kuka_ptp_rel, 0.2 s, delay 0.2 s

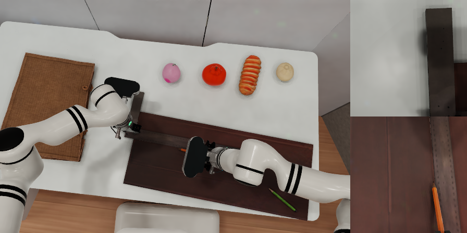R joints 50 87 31 101 -128 61 -4, 289 -90 65, 15 20 -97, 98 -13 13, 7. L joints -57 -99 -41 -56 -67 69 140, 350 158 22, 0 0 -100, -9 -100 0, 32. Camera 177 -14 971, 24 3 -97, 11 -99 0

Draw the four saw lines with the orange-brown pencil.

R: PTP_REL {A1 -3.36, A2 -4.80, A3 -0.15, A4 1.24, A5 1.57, A6 -3.26, A7 -3.93}
R: GRIP(0.0)
L: GRIP(0.0)
